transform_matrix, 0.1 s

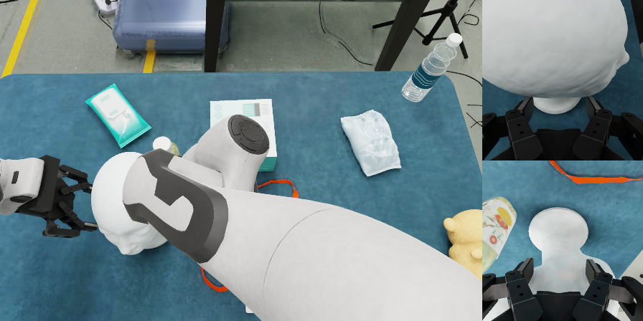R 410 154 155, -5 51 -86, -100 -9 1, 65. L 389 303 160, 4 -54 -84, -100 -9 0, 65. Camera 198 -9 861, 40 1 -91, 3 -100 0
right matrix: 0.075 -0.996 -0.054 0.410 -0.854 -0.092 0.512 0.154 -0.515 0.008 -0.857 0.155; gripper: 0.065
left matrix: 0.073 -0.996 0.044 0.389 -0.835 -0.085 -0.543 0.303 0.545 0.003 -0.838 0.160; gripper: 0.065

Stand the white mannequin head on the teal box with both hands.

right matrix: 0.069 -0.997 -0.044 0.410 -0.846 -0.082 0.527 0.162 -0.529 0.001 -0.849 0.185
left matrix: 0.079 -0.996 0.046 0.389 -0.841 -0.091 -0.534 0.298 0.536 0.003 -0.844 0.187
